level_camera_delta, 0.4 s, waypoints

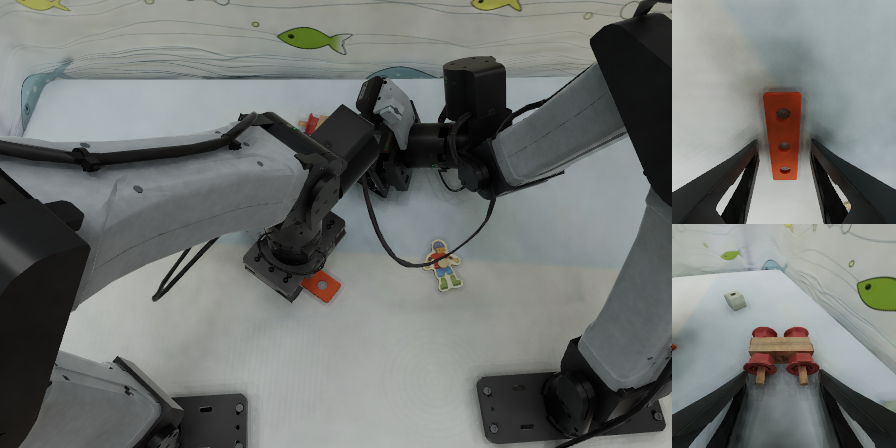R 33 552 356, -86 43 26, 28 -1 96, 73. L -30 559 185, 0 100 -1, 59 1 81, 55. Camera 574, 3 92 40, 100 -3 0

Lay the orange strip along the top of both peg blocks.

R502471500500502499501 L500500500500500500499
